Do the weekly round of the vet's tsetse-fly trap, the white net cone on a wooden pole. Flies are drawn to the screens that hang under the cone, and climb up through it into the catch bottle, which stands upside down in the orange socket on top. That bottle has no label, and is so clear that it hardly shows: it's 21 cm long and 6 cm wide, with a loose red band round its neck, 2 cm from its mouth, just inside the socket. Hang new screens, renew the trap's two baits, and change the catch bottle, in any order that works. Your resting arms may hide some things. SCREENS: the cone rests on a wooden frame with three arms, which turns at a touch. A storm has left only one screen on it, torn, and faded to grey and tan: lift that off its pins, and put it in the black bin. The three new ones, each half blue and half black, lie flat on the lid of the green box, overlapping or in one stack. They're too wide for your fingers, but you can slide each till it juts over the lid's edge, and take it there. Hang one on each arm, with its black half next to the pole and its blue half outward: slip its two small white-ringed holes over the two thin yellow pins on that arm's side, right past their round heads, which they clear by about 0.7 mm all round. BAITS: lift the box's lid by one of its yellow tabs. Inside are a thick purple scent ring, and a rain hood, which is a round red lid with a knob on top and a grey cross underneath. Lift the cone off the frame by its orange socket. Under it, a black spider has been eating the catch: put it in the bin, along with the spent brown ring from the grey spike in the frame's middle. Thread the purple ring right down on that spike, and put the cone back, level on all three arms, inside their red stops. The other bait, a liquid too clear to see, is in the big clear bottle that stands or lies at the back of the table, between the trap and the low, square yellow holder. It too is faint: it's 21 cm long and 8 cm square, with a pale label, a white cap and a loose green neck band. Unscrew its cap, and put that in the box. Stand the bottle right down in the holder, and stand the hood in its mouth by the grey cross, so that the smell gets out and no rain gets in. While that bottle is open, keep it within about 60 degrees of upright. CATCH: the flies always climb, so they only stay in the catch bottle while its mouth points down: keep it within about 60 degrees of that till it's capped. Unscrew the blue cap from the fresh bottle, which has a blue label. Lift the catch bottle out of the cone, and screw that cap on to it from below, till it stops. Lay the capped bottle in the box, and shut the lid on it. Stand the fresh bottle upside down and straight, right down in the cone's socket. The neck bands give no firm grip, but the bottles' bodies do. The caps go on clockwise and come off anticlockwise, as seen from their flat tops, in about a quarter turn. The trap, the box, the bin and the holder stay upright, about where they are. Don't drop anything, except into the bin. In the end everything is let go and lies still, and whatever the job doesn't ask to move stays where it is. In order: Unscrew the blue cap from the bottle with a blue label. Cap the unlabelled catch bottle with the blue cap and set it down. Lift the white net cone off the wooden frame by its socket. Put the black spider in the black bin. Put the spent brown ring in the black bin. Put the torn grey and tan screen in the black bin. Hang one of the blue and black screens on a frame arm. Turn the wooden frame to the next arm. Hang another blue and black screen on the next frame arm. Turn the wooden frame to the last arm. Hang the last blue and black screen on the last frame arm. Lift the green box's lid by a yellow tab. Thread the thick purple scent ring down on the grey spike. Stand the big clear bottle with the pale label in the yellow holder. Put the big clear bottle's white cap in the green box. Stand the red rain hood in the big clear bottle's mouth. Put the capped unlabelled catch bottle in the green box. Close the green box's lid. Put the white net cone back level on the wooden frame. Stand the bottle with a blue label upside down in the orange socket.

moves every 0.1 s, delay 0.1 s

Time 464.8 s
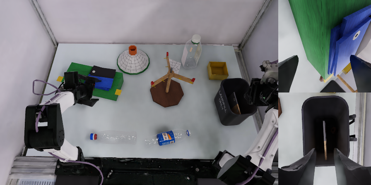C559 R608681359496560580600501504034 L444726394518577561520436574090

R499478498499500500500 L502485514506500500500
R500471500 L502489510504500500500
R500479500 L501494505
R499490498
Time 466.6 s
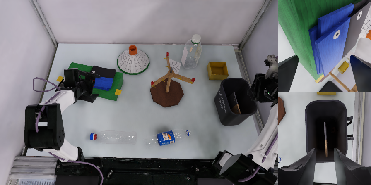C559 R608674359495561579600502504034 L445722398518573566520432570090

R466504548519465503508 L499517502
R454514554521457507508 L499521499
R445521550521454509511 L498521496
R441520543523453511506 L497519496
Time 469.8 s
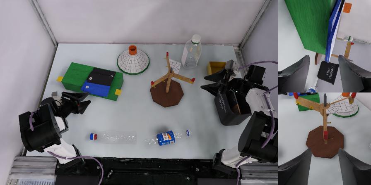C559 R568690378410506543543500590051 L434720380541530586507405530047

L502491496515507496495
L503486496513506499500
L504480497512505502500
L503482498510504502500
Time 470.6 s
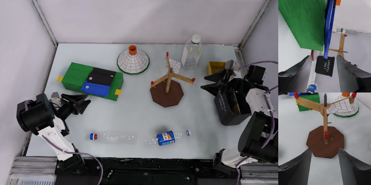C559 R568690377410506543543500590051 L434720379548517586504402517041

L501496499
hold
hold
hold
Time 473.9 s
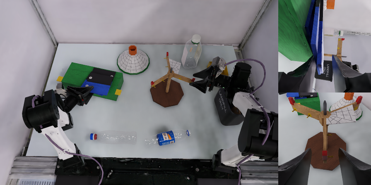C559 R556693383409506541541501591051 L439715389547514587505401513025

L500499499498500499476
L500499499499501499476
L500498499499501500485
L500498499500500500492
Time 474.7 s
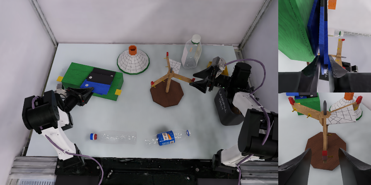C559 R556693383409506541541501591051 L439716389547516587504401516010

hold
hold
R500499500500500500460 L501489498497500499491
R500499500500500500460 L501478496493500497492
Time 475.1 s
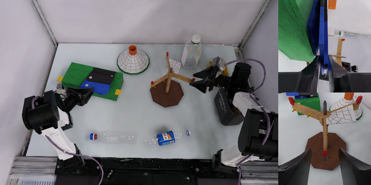C559 R556693383409506541541501591045 L439716389547516587504401516010

R500499500500500500460 L501460498497500499491
R500499500500500500487 L500450501502500501491
R500499500500500500492 L499469503
R500499500500500500492 L500492502497500499491
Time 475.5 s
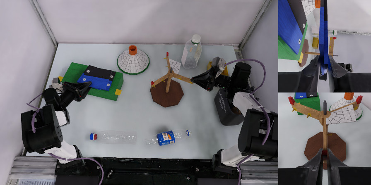C559 R557693383409506541541501591008 L439700388547513588506401511010

R500499500500500500492 L512512493496504509491
L525518484499508520491
L540509472507514531491
L548501463514517538491
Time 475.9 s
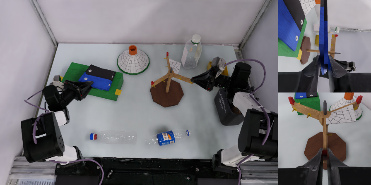C559 R557693383409506541541501591008 L444699386549517585515402511010

L549503455517518541491
L548512451516517542491
L542521449516515542491
L536527451517514543491
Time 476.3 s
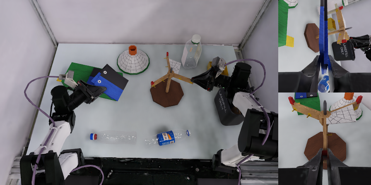C559 R557693383409506541541501591008 L463690371560516578549415480010

L529529457520513543491
L525527463523513543491
L525521476528512540491
L527513487532511536491
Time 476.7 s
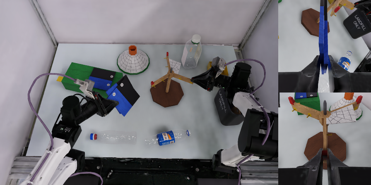C559 R557693383409506541541501591008 L477691353569517570566447447010

L539512501532512531491
L551512511531513527491
L557521521525511521491
L558523527521509515491
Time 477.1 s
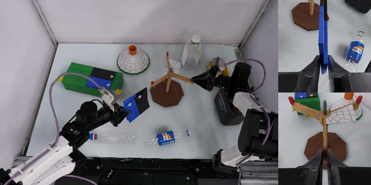C559 R557693383409506541541501591008 L492699346577524558563483424010

L546515537517504507491
L536507545514500501491
L532488548513498496491
L530480547512498494491
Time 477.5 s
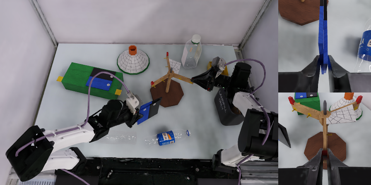C559 R557693383409506541541501591008 L504717351577537552558496418010

L529475546511498494491
L529477544510499494491
L526483540508499496491
L524487537506499496491
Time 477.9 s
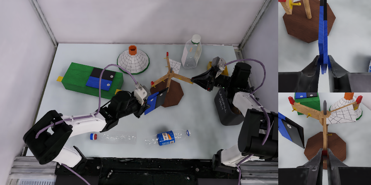C559 R557693383409506541541501591008 L513714363576533555559499419010

L516488526506499497491
L511488518506500497491
L506489511505500497491
L505490510505500497491
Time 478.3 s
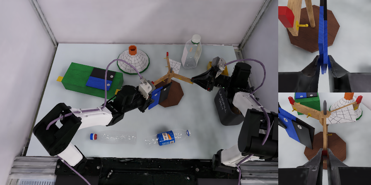C559 R557693383409506541541501591008 L517714368576533556559499420010

L505490510505500497491
L505491510505500497491
L504491509504500497491
L503494506503500498491
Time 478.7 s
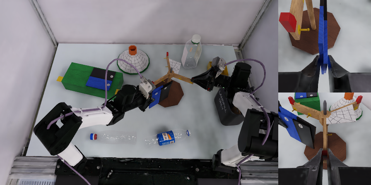C559 R557693383409506541541501591008 L517713370576531557560500420010

L502496503
L501498500
hold
L500501499
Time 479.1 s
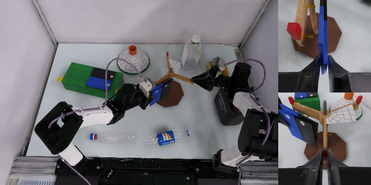C559 R557693383409506541541501591008 L518711371577528558560501420010

L500502499
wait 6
L499499501
L498498504499501500491
L497494508
L496493510500501500491
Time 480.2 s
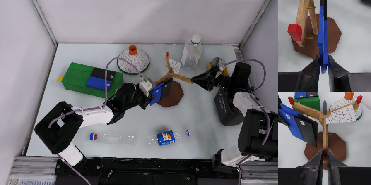C559 R557693383409506541541501591008 L518710372577527557559501420010

L497496506
L498501502
L497503502
L497502502
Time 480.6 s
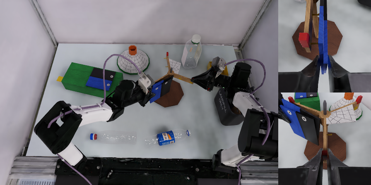C559 R557693383409506541541501591008 L518708373579526556558501418010

L497503502
L497503502
L497502502
L498503502
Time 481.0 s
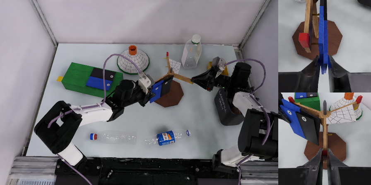C559 R557693383409506541541501591008 L518708373579526556558501418010

L498502501
L498502501
L498502501
L498502501
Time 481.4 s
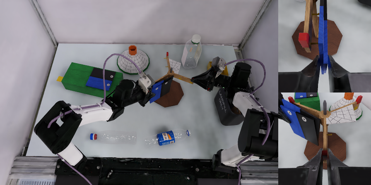C559 R557693383409506541541501591008 L518708373579527555557501418010

L498501501
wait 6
L497501503
L496501504
L494501507500498501491
L493501509
L493501509
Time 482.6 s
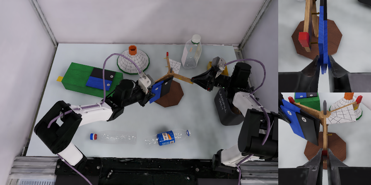C559 R557693383409506541541501591008 L518708373579527555557501418010

L493501509500497501491
L494501508501496501491
L494501508501496501491
L494501508501496501491
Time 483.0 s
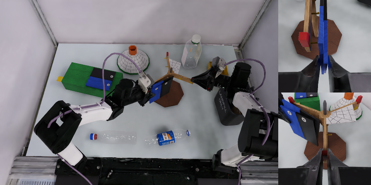C559 R556693383409506541542501591008 L517708373580528554556501417010

L494501508501496501491
L494501508500496501491
L494501508500496501491
L494501508500496501491
L495501507500497501491
L495501506500497501491
L496501505
L496501504
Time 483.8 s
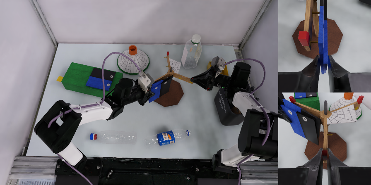C559 R556693384409507542542501591008 L517708374579528555557501418010

L496501503
L497501503
L497501503
L497501503
L497501503
L497501503
L497501503
L497501503
L497501503
L497501503
L497501503
L497501503
L497501504500500500491
L496501506
L496501506
L496501507
L495501508
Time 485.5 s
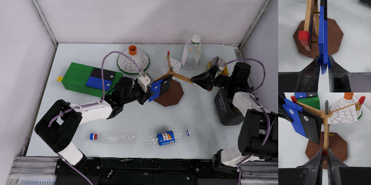C559 R556693384409507542542501591009 L517708375579528554556501417010

L496502507
L496501506
L496501505
L496501504
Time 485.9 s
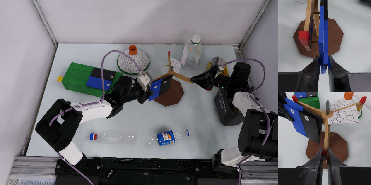C559 R556693384409507542542501591009 L517708376580528553555501416010

L496501504
L496501504
L496501504
L496502504
L496501504
L496501504
L496501504
L496501504
L496501504
L496501504
L496501504
L495501504499499499491
L494500505499500498491
L494500505
L495500504
L496499504
L496499504
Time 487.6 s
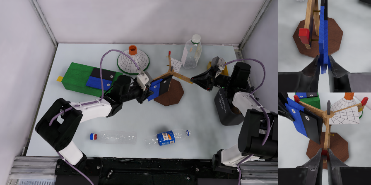C559 R556693383409506541541501591009 L516709376581528552554500416010

L496499504
L497499504
L497499504
L497499504
L497499504
L497499504
L497499504
L497499504
L497499504
L497499504
L497499504
L495499505501499499491
L494498507501500499491
L494498507
L495498506
L496498505
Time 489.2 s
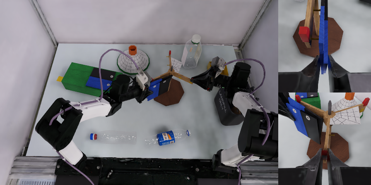C559 R556693383409506541541501591009 L515709377582528550552500415010

L496498505
L497498505
L496498505
L496498505
L497498505
L497498505
L497498505
L497498505
L496498505
L497498505
L497498505
L497498505
L496497505500499499491
L495497505500500499491
L495497505
L496497505
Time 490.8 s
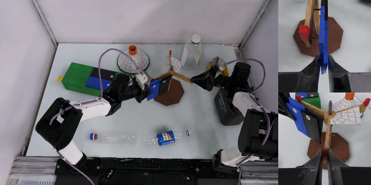C559 R556693383409506541541501591010 L515709377582528550551500414010

L497496504
L498496504
L498496504
L498496504
L498496504
L498496504
L498496504
L498496504
L498496504
L498496504
L498496504
L498496504
L498496504
L502496498
L506496493500498499491
L507497485
L508498477499499499491
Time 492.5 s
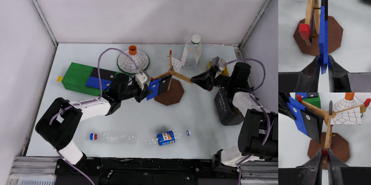C559 R556693383409506541541501591010 L515709377582528549551501414010

L496499465
L485500453497502499491
L476501443496504499491
L475499440496506498491
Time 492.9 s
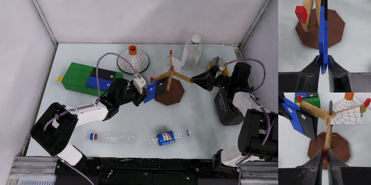C559 R556693383409506541541501591010 L510710373578530555557503418010

L477502435492507496491
L481508428487510495491
L481498429481508487491
L480488432476505480491
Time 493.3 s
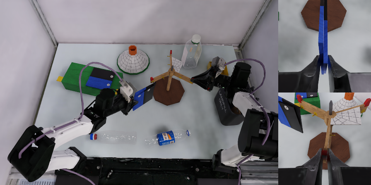C559 R556693383409506541541501591010 L496708362573531561564501423010

L481472442474501469491
L484463448473500462491
L491469464472501458491
L497477478470503457491
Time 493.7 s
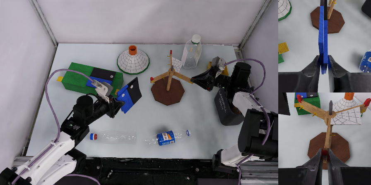C559 R556693383409506541541501591010 L481694357566518573575475439010

L502489499469505457491
L504495514470506457491
L499501527474506456491
L495503533477505455491
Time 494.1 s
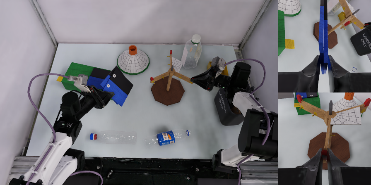C559 R556693383409506541541501591010 L469690368554516583568434468010

L487506530481505454491
L483507526484505454491
L477501516490504457491
L474499510495504461491
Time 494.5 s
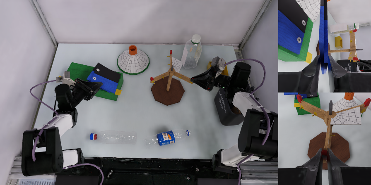C559 R556693383409506541541501591010 L450703388540522589538408506010

L489495499501508470491
L506496493505513478491
L528502487505519486491
L540509482504522490491
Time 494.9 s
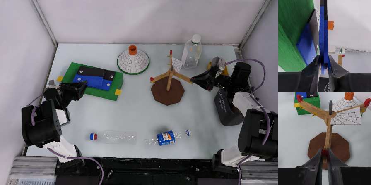C559 R556693383409506541541501591010 L431710395528520594509402518010

L544505480504523493491
L543497479504522494491
L543489478505522495491
L542489478504521496491
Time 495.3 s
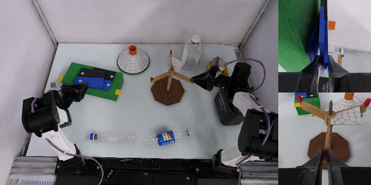C559 R556693383409506541541501591010 L431715395530519594506402518010

L542491478504521496491
L542491478503521496491
L538491480503520496491
L533491483503518497491
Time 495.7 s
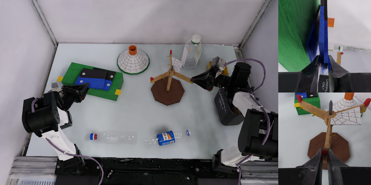C559 R556693383409506541541501591010 L434714394533518593505402517010

L525491486503515498491
L516493489502511499491
L511495492502509499491
L508498494501506499491
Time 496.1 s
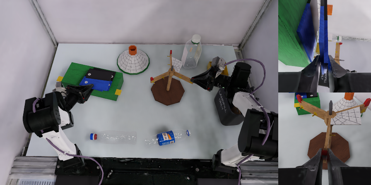C559 R556693383409506541541501591010 L440712391542515589505401514010

L505501496500504499491
L502503498
L500504500
L499504501
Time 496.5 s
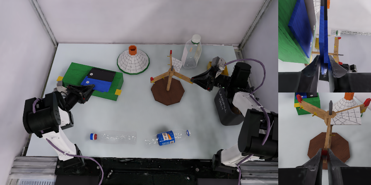C559 R556693383409506541541501591010 L441711389547513587505401512010

L499504501
L499504501
L499504501
L499503501
L499502501
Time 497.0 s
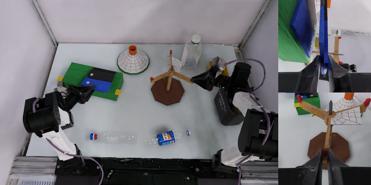C559 R556693383409506541541501591010 L442711389547513587505401513010

hold
hold
hold
hold
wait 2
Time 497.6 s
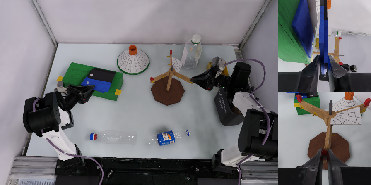C559 R556693383409506541541501591010 L441712390547514587505401513010

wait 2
L500502500501500501491
L501504500502501501491
L502510500501501500491
L503514499500501500491
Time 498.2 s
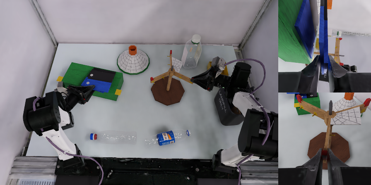C559 R556693383409506541541501591010 L441713390546514587504401513010

L503509499
L502502499
L501500499500501500514
L501500499500500500513
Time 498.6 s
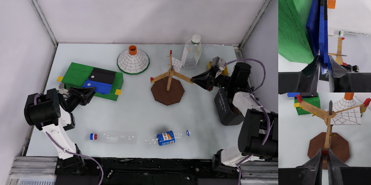C559 R556693383409506541541501591010 L442716390547514587504401513010

L500500500500500500512
hold
hold
hold
